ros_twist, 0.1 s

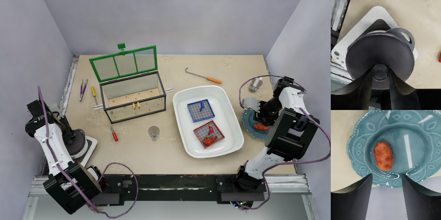R 275 -446 79, 6 13 -99, 97 -25 3, 49. L 168 426 125, 30 17 -94, 49 -87 0, 26. Camera -150 22 976, 47 0 -88, -1 -100 0

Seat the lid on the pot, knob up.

right_twist: {linear: {x: -0.005, y: -0.008, z: 0.000}, angular: {x: -0.01, y: 0.01, z: -0.03}}
right_gripper: {position: 0.049}
left_twist: {linear: {x: 0.000, y: 0.000, z: 0.000}, angular: {x: 0.00, y: 0.00, z: 0.00}}
left_gripper: {position: 0.000}
